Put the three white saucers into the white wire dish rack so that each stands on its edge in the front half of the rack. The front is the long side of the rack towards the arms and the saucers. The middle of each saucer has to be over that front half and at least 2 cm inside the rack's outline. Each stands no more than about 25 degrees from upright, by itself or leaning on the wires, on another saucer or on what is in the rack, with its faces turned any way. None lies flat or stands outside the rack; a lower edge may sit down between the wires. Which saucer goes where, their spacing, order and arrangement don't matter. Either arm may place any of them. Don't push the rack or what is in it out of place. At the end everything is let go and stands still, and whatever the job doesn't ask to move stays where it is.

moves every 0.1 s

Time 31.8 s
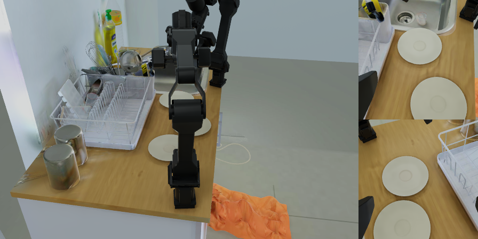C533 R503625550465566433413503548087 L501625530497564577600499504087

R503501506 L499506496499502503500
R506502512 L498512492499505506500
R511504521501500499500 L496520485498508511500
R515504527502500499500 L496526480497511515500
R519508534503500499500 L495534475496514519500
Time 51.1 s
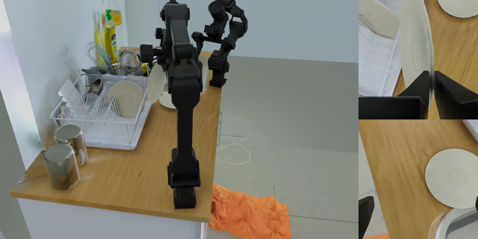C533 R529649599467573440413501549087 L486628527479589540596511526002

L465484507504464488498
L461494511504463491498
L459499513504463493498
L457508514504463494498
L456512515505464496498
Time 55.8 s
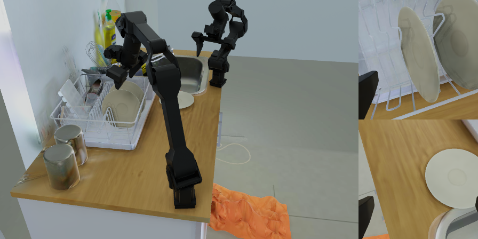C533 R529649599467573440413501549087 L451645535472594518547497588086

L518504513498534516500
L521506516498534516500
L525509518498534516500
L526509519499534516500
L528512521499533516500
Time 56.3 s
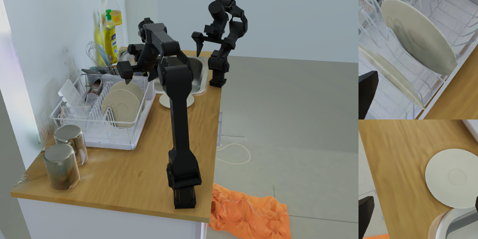C533 R529649599467573440413501549087 L463649544464586536587517546086

L528514522499533516500
L529516522499533517500
L530516522499532517500
L531519523499532517500
L531520522500532518500
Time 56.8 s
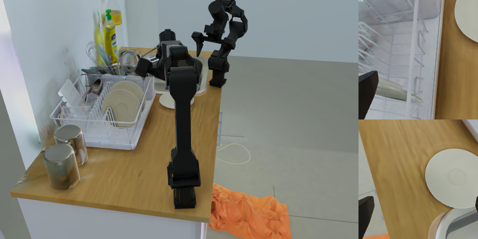C533 R529649599467573440413501549087 L476656553467577554591541498086

L529521521500532519500
L529522520500531519500
L528523519500531520500
L527525519501531520500
L524526518501531521500
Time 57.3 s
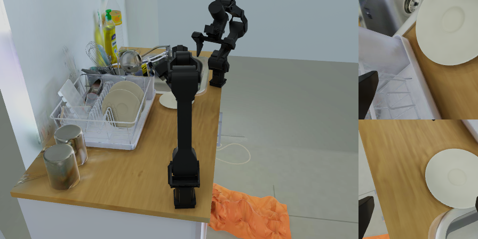C533 R529649599467573440413501549087 L492668564480566572555569452086

L522526516502530521500
L515524513502526519500
L511521511502522517500
L506517509502517513500
L502514507501514511500
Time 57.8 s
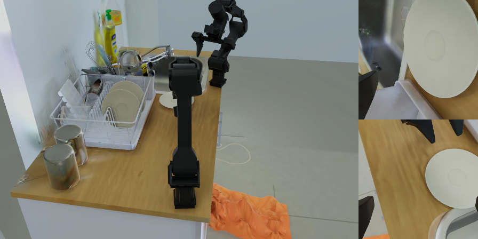C533 R529649599467573440413501549087 L498678570493560580511580441086

L501510504500509507500
L500507502500506504500
L500504501500503502500
L500502500
hold
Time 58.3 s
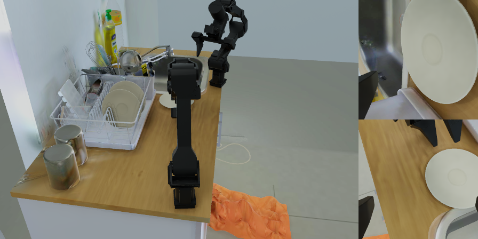C533 R529649599467573440413501549087 L498680571497559581502581441086

hold
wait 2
L500504501
L499506502
L499508502
L499508503
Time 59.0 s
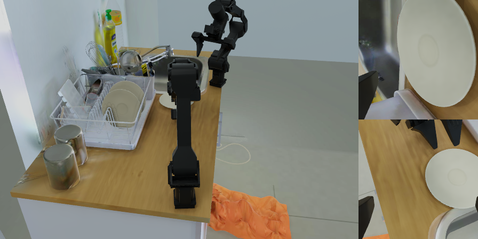C533 R529649599467573440413501549087 L497682572496559580502581441086

L499506504
L499506504
L499505506
L499503509
L500501510
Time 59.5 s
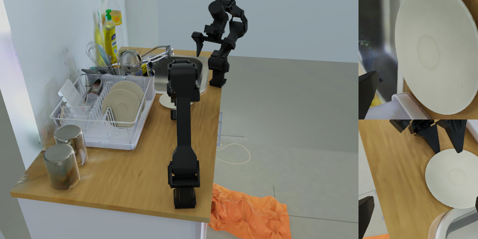C533 R529649599467573440413501549087 L497685575496559581502581441086

L500501509
L500501507
L500501506
L500500503
hold
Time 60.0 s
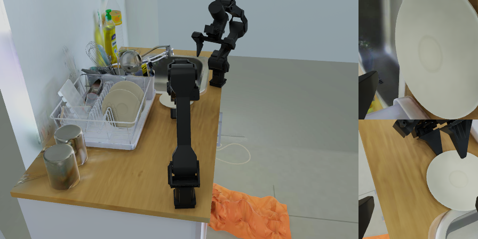C533 R529649599467573440413501549087 L497685578496559580502581441086

hold
hold
L500500500500500500460
L500500500500500500460
L500500500500500500460
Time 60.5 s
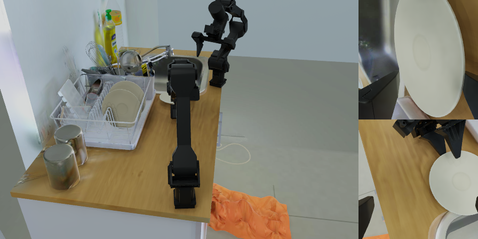C533 R529649599467573440413501549087 L497685578496559580502580441039

L500500500500500500460
L500498500501500500472
L500498500500500500485
hold
L500498500
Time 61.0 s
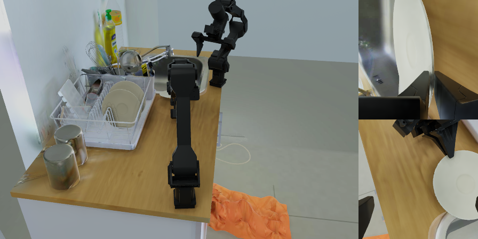C533 R529649599467573440413501549087 L497685578496560580502580441002

L500498500
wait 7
L500494500
L500490500
L501481500500499498498
L503476500499497496498
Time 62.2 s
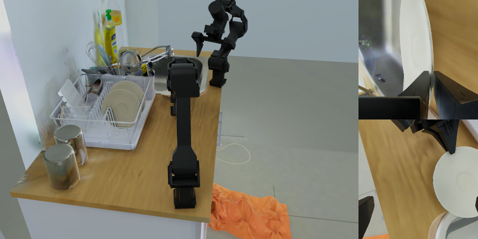C533 R529649599467573440413501549087 L497682577496560580503580440002

L506470493497491490498
L507469487494486485498
L503467477492480481498
L499466469491476480498
L496466464492474481498
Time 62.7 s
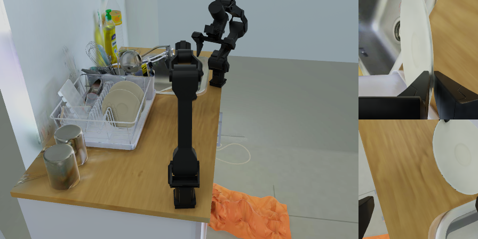C533 R529649599467573440413501549087 L499664567491571570544566439002

L496468462492474482498
L496468460493474483498
L496466460494473483498
L495465460495473484498
L494464459495473485498
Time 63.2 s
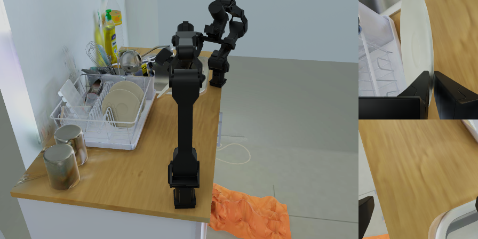C533 R529649599467573440413501549087 L497647547483582554583542463002

L491466459497472485498
L489467460499471486498
L484470463500470486498
L481471465501469487498
L476476470502468488498
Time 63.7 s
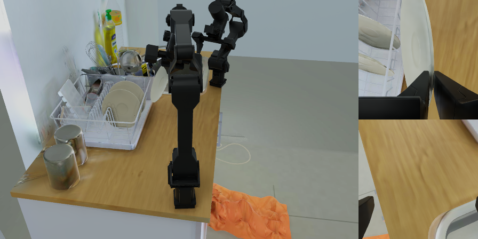C533 R529649599467573440413501549087 L491633530478587543597522505002

L474479475503467489498
L469485484504466490498
L466490490504465491498
L461497498503465492498
L458501503503465493498
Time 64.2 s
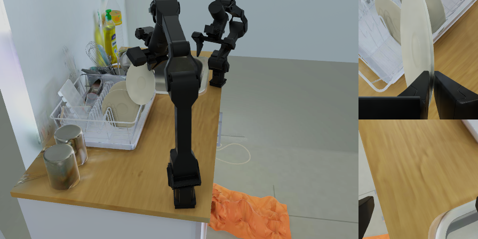C533 R529649599467573440413501549087 L475626523469590532579505561002

L457507508503466493498
L456511510503466494498
L461513510503471495498
L466513509503475496498
L475511508502481497498
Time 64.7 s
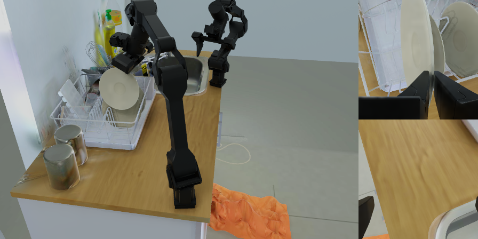C533 R529649599467573440413501549087 L454632528464592517534496594002

L481510506502485498498
L488506504501490499498
L492505503501493499498
L496502501500497499498
hold
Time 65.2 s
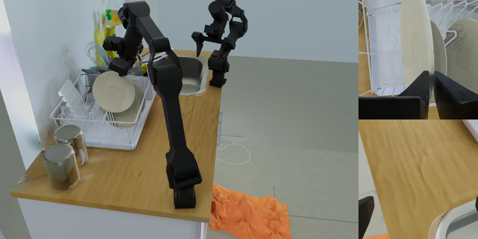C533 R529649599467573440413501549087 L449635530464592513521494598002

hold
hold
hold
L500502500
L500503501500499499498
L500507500499498498498
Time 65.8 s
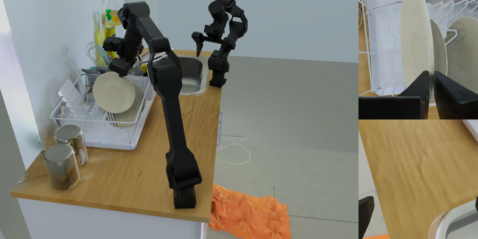C533 R529649599467573440413501549087 L449635530464593513521494598002

L499509500498499497498
L498513499498499496498
L497515498498499495498
L497517496498499494498
L496518495499498492498
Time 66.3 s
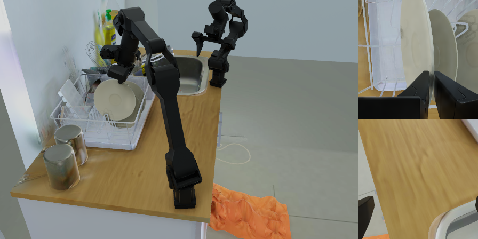C533 R529649599467573440413501549087 L448643528472596509517496598002

L496518494500498492498
L496518495500498492498
L497517496500499492498
L498515496501499493498
L500513496500499495498
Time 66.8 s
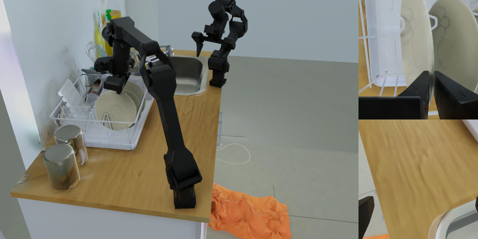C533 R529649599467573440413501549087 L446650526484598508513494599002

L501511497500500496498
L501506498
L501505499
L500502500
hold
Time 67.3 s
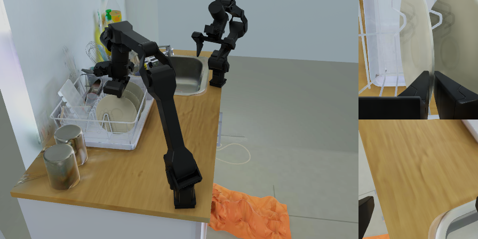C533 R529649599467573440413501549087 L446654525487599509513493599002

hold
hold
L501499499500500499540
L501497499500500499540
L501493498500500500535
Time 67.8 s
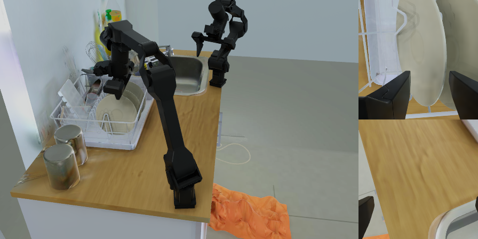C533 R529649599467573440413501549087 L447653525488599509513493599032

L501490498500500500513
L503481495501500501500
L504472493
L505473492502500502500
L504478493504500502500
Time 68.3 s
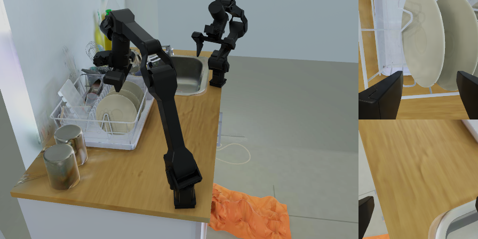C533 R529649599467573440413501549087 L448642522486598511513491599044

L503487495503500502500
L503490496503500502500
L501495498
hold
hold
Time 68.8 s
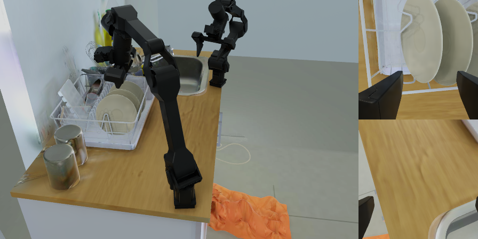C533 R529649599467573440413501549087 L449638521483597515513487598044

hold
hold
hold
hold
hold
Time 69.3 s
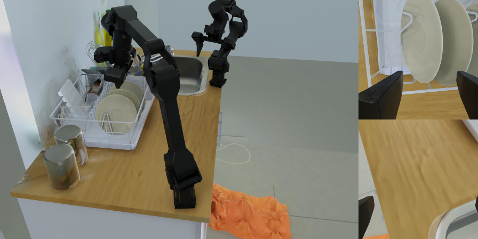C533 R529649599467573440413501549087 L449638521483597515513487598044

hold
hold
hold
hold
hold
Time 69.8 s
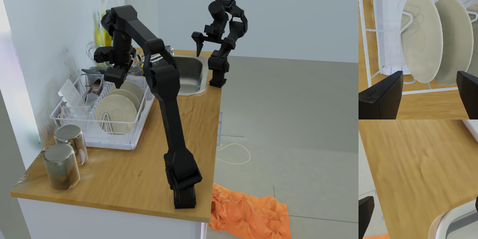C533 R529649599467573440413501549087 L449639521483598515513487598044

done
